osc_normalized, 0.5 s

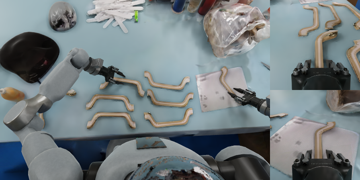R 326 -534 18, 61 35 -71, 50 -87 0, 41. L 432 86 11, -16 -69 -71, -97 23 -1, 45. Camera 107 37 1015, 25 -2 -97, -6 -100 0

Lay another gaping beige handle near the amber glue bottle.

[-0.006, 0.046, 0.231, 0.002, 0.010, -0.003, 0.18, 0.005, -0.003, 0.074, -0.002, 0.003, -0.002, 1.00]
